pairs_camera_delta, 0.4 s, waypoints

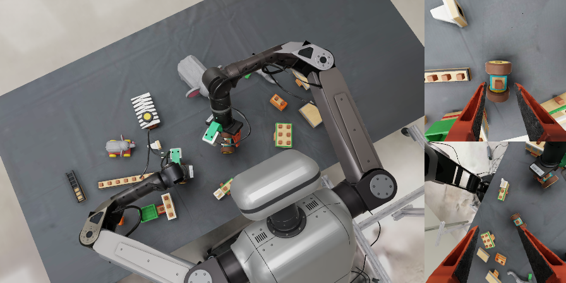R 52 -11 1035, 16 67 73, -79 -36 50, 65. L -123 118 1218, -1 5 100, 99 -10 1, 45. Camera 1281, 0 -21 -98

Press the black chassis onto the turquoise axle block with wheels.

R: position x=+0 y=+0 z=+0 rotation rx=+0.0 ry=+0.0 rz=+0.1 grip=+1 | L: position x=-38 y=+4 z=-32 rotation rx=-5.1 ry=-0.1 rz=-8.7 grip=+6
